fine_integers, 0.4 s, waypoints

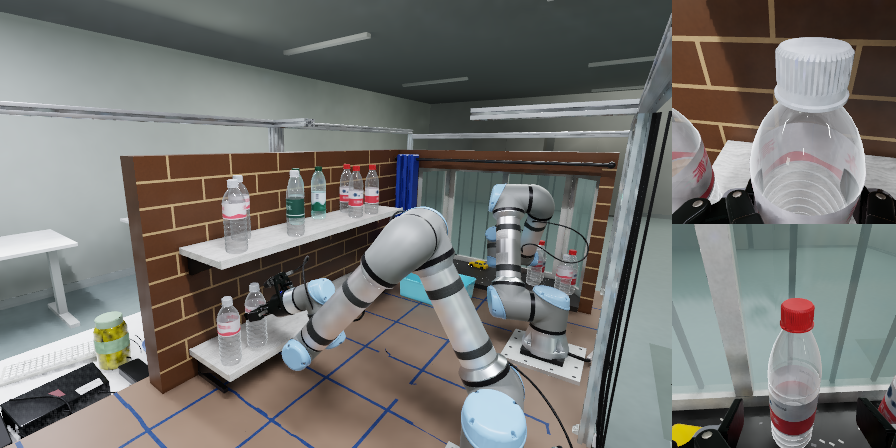R 299 -1024 213, -4 -91 -42, -100 5 0, 88. L 749 372 232, 89 13 -43, 15 -99 0, 63. Camera -125 1032 774, 61 -76 -22, -78 -62 0
29880,-102389,21282,14774,-15522,9426,8758,74930,37193,23206,-25845,-1893,-16333,6348

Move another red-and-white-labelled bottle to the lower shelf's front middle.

29884,-102399,21298,14771,-15541,9437,8760,63691,35492,30352,-25807,-1900,-16369,2329
